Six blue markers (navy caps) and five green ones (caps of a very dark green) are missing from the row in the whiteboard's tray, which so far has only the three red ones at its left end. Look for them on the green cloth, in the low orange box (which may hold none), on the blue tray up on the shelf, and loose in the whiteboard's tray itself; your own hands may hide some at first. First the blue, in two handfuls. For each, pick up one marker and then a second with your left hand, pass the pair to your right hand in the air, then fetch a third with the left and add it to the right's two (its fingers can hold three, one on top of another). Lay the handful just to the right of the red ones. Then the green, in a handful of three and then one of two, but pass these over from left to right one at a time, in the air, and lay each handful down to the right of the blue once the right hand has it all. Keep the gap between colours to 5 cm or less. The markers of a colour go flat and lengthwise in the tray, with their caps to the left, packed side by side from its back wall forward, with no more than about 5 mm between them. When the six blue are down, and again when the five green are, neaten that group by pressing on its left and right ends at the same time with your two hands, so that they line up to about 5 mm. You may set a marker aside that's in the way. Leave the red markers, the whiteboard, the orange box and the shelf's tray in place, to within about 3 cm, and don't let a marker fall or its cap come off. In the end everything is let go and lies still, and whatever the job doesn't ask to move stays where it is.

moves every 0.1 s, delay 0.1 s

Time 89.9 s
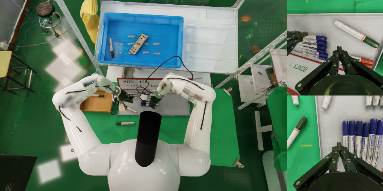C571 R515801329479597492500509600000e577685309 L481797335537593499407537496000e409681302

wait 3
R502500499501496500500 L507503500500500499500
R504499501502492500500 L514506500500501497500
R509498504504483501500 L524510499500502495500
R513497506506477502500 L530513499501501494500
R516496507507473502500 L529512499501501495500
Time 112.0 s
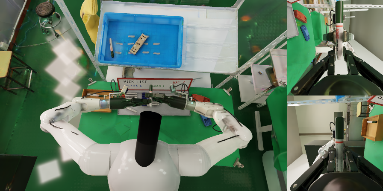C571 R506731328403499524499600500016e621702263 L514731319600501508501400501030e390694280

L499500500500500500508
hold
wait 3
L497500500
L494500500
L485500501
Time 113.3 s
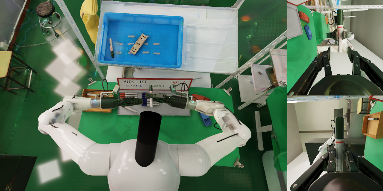C571 R506730325401499516499600500016e619702267 L498733319600504506504400497046e389693280

R500496491500491500490 L487524497518510514500
R500497493501493500490 L494531497522514518500
R500500496500497499490 L497534498525517519500
L497537499525518519500e513482519
L496538501525520519500e516482521
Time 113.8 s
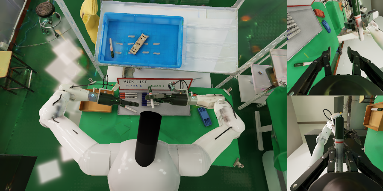C571 R506729323400499506499600500016e615702274 L494746317595530491525411461046e393686287

R501501501 L495538502525521519500
R501501501 L494538502523523518500
L493539502522524518500
L492540504521525518500
L491539505521526517500
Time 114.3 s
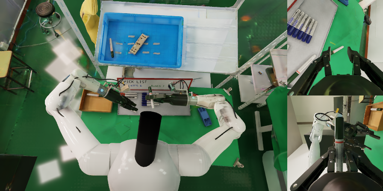C571 R506729323400500506500600500016e615702274 L492767317572565477524445420046e404677298

L490539507520527517500
L490539509519528516500
L490539511518529516500
L488539510517530516500
L490534510516528514500
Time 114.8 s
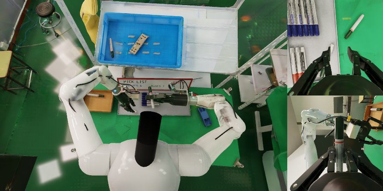C571 R507729323400500506500600500016e615702274 L486788320536590476489478403046e421670308

L491531510514525513500
L494521509509518509500e521506507
L497513507506512505500e512509504
L497507502503505503500
L499503500
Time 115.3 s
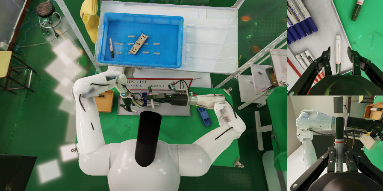C571 R507729323400500506500600500016e615702274 L482800323513598484460491409046e433670312

hold
hold
hold
hold
L500504501500500500486
L500508501500500500486
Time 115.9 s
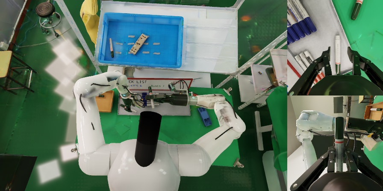C571 R507729323400500506500600500016e615702274 L482800323513598485460491409043e434671312

L499515500500500500485
L498520499500500500493
L498519498e496521500
L499516498e496521500
L499510498
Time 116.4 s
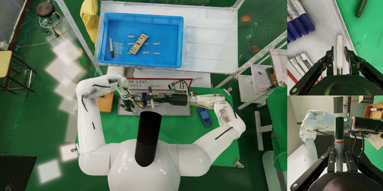C571 R507729323400500506500600500016e615702274 L482809323513598485459492409029e434676312

L499506498
L500503499499499499472
L501501500499499499472
L500500499500499500482
L500500498500500500485
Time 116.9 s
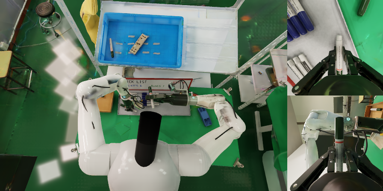C571 R507729323400500506500600500016e615702274 L481810323514598485461491409017e433679312

L500500499500501500485
L499500500500500500485
hold
hold
hold
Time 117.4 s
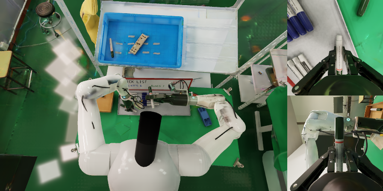C571 R507729323400500506500600500016e615702274 L481810323514598485460491409016e433679312

hold
L501498500
L502495500
L504485502500502497490
L506476502501504494490
L507465503504508486490
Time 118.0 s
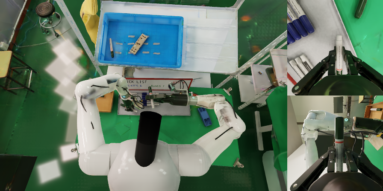C571 R507729323400500506500600500016e615702274 L483805323517597485457493410017e427678309

L507458502505512479490e439499476
L507454504508513473490e428511463
L508453499510514470490
L507453494512513470490
L509451494513512470490
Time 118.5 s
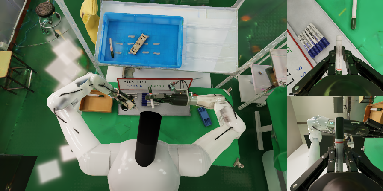C571 R507729323400500506500600500016e615702274 L487784323552584489439528426017e403680296

L510449491515511470490
L511448491517510470490
L510448489518508471490
L511447488519507471490
L512447487520506472490
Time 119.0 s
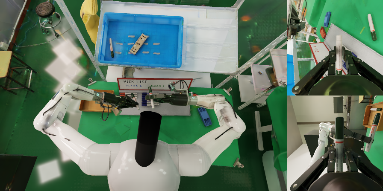C571 R507729323400500506500600500016e615702274 L493757318587548496455578458017e387693277

L514447487521506472490
L515452488520505474490
L516457488517504477490
L513468490512503483490
L509478493508502489490e509518500
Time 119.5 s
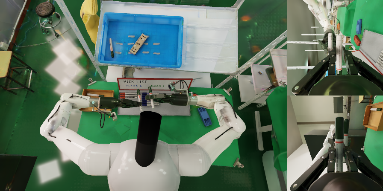C571 R507729323400500506500600500016e615702274 L500733312600507497492600494017e388705271

L505490497504501494490
L502497499
hold
hold
hold
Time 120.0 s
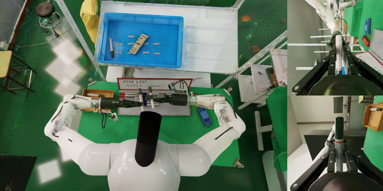C571 R507729323400500506500600500016e615702274 L502729311600500496500600499017e391710271

R500500500500500500515 L505500502
R500500500500500500515 L510500505
R500500500500500500512 L518500507
L523499507
L523500505
L521500503
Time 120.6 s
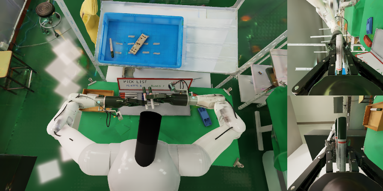C571 R507729323400500506500600500029e615702274 L509729314600499496501600499017e392711273

L514500502
L508500501
R500500500500500500471 L503501501
R500500500500500500471
R500500500500500500482
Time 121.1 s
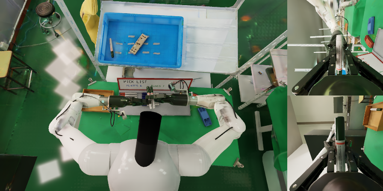C571 R507729323400500506500600500017e615702274 L514729314600499496501600500017e394712274

R500500500500500500485
R500500500500500500485
R500500500500500500485
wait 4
L500500500500500501531
L500500500500500501531
L499500500500500500526
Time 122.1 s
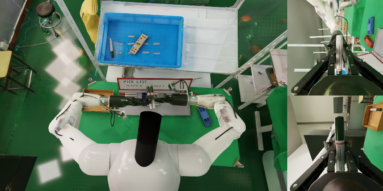C571 R507729323400500507500600500017e615702274 L514729314600500496500600499029e394712275

L499500501500499500509
hold
hold
hold
hold
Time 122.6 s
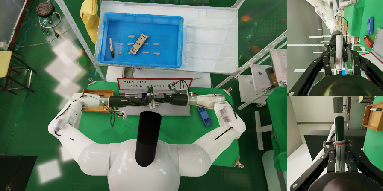C571 R507729323400500507500600500017e615702274 L514729314600500496500600500046e393712274

L497500500
L495500499
L486500497
L478500496
L469502498499500501500
L464504499498499502500
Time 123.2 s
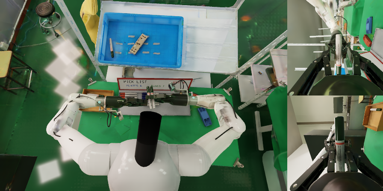C571 R507729323400500507500600500017e615702274 L507729313600500497500600499046e391710272

L459512505495496507500
L456518510491493511500
L453526517488490515500
L452532520487488518500
L451534523487487519500
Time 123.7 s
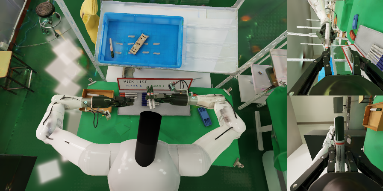C571 R507729323400500507500600500017e615702274 L486738318598518507484597482046e385701267

L450534523486487519500
L451535523486486519500
L451534523487486519500
L450534523488485518500
L451534523488485518500
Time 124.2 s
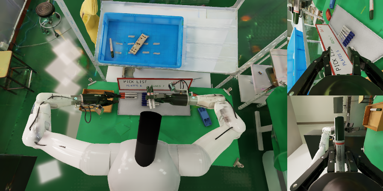C571 R507729323400500507500600500017e615702274 L461756330583552520463578450046e380690261

L451535521488485518500
L451534521489485518500
L451534520490485518500
L451533521490485519500
L451533521491484520500
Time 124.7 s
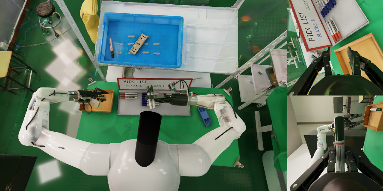C571 R507729323400500507500600500017e615702274 L435775340555580525461551423046e380684264

L452533521492484520500
L452534519492483520500
L453535519492482521500
L458531517494484520500
L463527515495486518500
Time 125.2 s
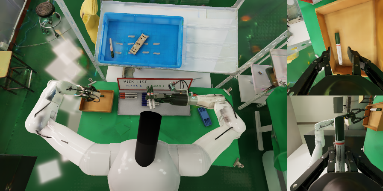C571 R507729323400500507500600500017e615702274 L410794349515596522479525405046e385682276

L473518511497491513500
L483512507498494509500e514509518
L491507503499497505500e507507508
L499503500
hold
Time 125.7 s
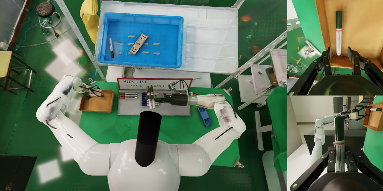C571 R507729323400500507500600500017e615702274 L399801354495598519488518402046e392685286

hold
hold
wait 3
L497504501500500500485
L494507503500500500485
L491514504500499500486
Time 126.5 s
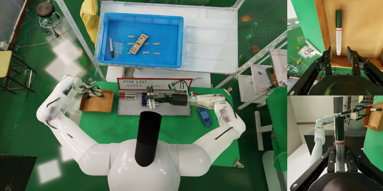C571 R507729323400500507500600500017e615702274 L398802354494598518488518402039e393685287

L492519505500499499493
L496519503
L500517503
L502511503
L502507502
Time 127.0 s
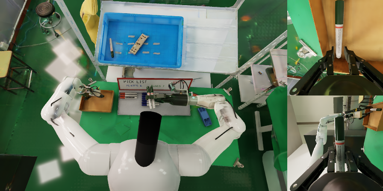C571 R507729323400500507500600500017e615702274 L395810355495598518489517402029e395689288

L502503502500500500472
L501501501500500500472
L500500500500500500483
L500500500500500500484
L500500500500500500484
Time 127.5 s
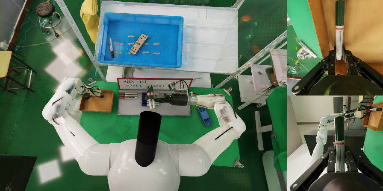C571 R507729323400500507500600500017e615702274 L396811356495598518489517402017e395690289

L500500500500500500484
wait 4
L500494499
L499489498
L501477496500499499490
L503469493500498498490
L516465490499493493490
L527465486497489489490
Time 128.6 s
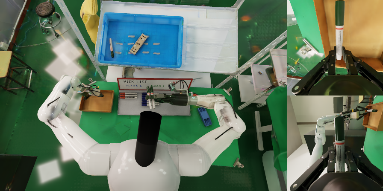C571 R507729323400500507500600500017e615702274 L398802353497598517492517402017e393685286

L542467482496485484490
L551470478495482481490
L554472476493480478490
L555471477492480477490
L555470478491480477490
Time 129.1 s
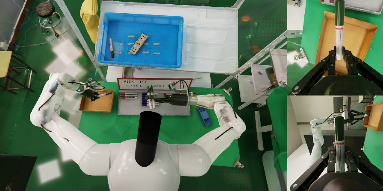C571 R507729323400500507500600500017e615702274 L421786343524596511527504404017e389680282

L556469478490481477490
L555469478489481476490
L554469477487482476490
L553468478485483476490
L553466479484484476490
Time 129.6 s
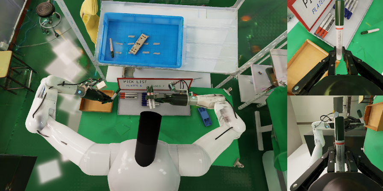C571 R507729323400500507500600500017e615702274 L453768331562578507553464424017e385683275

L551464478482485476490
L551462479481486475490e495508488
L551461481479487474490
L550462482477488473490
L549461483475490473490
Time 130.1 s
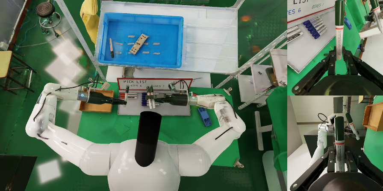C571 R507729323400500507500600500017e615702274 L477750322588548503544423454017e383688271

L549460483474491473490
L545462486477493474490
L539467487479495476490
L526476492485496483490
L517483494490498489490
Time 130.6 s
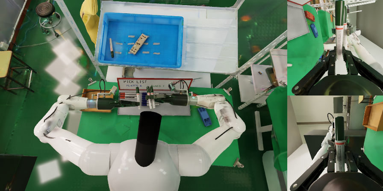C571 R507729323400500507500600500017e615702274 L499731314600505504505400497017e385700268

L507492499496499495490
L503497500
hold
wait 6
R500500500500500500514 L504500501
R500500500500500500514 L507499501
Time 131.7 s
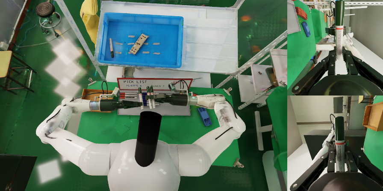C571 R507729323400500507500600500018e615702274 L502729314600501505501400500017e385702268

R500500500500500500512 L513499501
L517499502
L516499502
L513500502
L508500501
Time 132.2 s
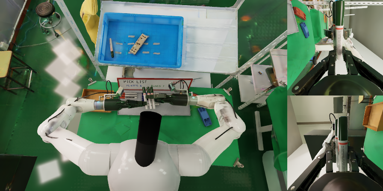C571 R507729323400500507500600500029e615702274 L508729315600500505500400500017e386703269

L505500501
R500500500500500500492
R500500500500500500493
R500500500500500500494
hold
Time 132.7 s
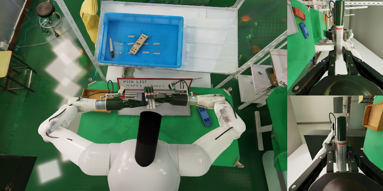C571 R507729323400500507500600500023e615702274 L510729315600500505500400500017e387703270

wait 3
L498500499
L496500499
R500500500500500500478 L497500499
R500500500500500500478
R500500500500500500484
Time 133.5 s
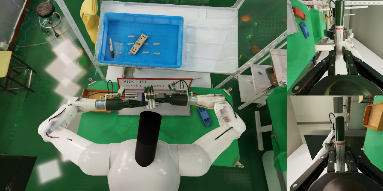C571 R507729323400500507500600500017e615702274 L509729315600501505501400500017e387703270

R500500500500500500484
R500500500500500500484
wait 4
L500500501500500501531
L500500501500500501531
L500501501500500500526
L501501499500500500508
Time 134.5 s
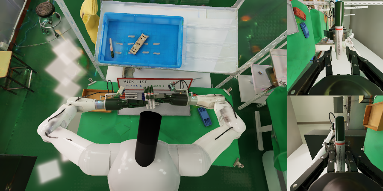C571 R506729323400500506500600500017e615702274 L509729315600501505501400500042e386702269

hold
hold
hold
hold
L496500500
L493500500
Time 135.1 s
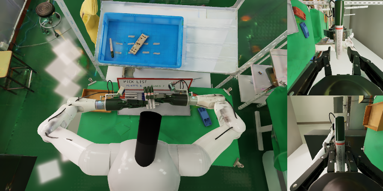C571 R506729323400500506500600500017e615702274 L509729315600501505501400500046e386703269

L485501497501501500500
L479502495502501501500
R505505502502499496490 L481511491508505504500
R510509503503498492490 L486518487514508506500
R519519506506495484490 L498526483521514508500
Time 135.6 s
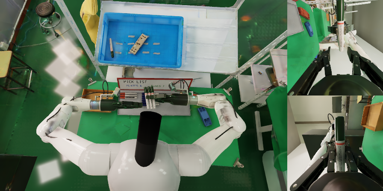C571 R508730323400503506503600501017e615700276 L501733312600505501505400492046e387702270

R525529507508493476490 L507533480526518510500
R528539510511490471490 L512537481528521511500
R529546509512487468490 L512539482528522511500
R526549509513484468490 L511540483528524510500
R525547509514481470490 L510541483527525509500
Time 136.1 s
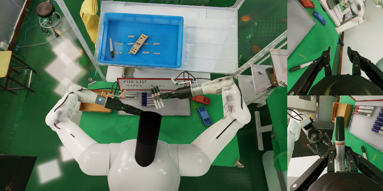C571 R521749328413548494546586522017e612684286 L504751303593529476511418444046e395701284

R527546512515479472490 L509542484526525508500
R529543513516478473490 L508543485526526508500
R533542516518476476490 L508542487525527508500
R535542519519474479490 L508541489525528507500
R537544522519473482490 L507542490524529506500
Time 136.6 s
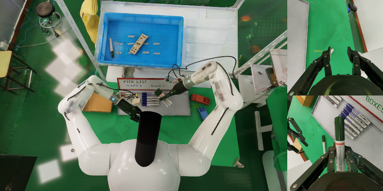C571 R537771335449585488561546565017e600673298 L508773295570557458487453413046e410698298

R535543524519471485490e491499506 L507543490524530506500e537489523
R535544526519471487490e499505501 L507542491523530506500e539490521
R534544526520471489490 L506541493521530505500
R531540525518473492490 L505534495517525504500
R531536521516476493490 L504526495513520503500
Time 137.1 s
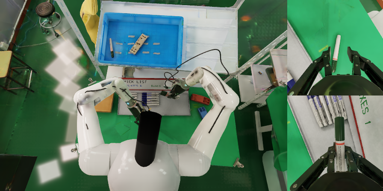C571 R554793348474597502523504597017e598675300 L511795290541581457445484418046e427695308

R521525516511484495490 L503514498508512501500
R514516509507489496490 L502506499504506500500
R506507505504494498490 L500502500
R502503501
hold
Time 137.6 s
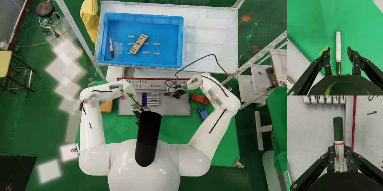C571 R562802354479597511500488599017e601681297 L511801289533585460433491426046e433695310

hold
hold
R500504499
R500507499
R501511499
R501514501
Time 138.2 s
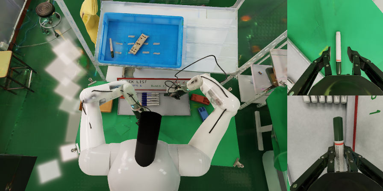C571 R562804354479597511500488599017e601682297 L511801289533585460433491426046e433695310

R499510500
R498505500
R498502501500500500514
R498501501500500500507
R499500501500500500505
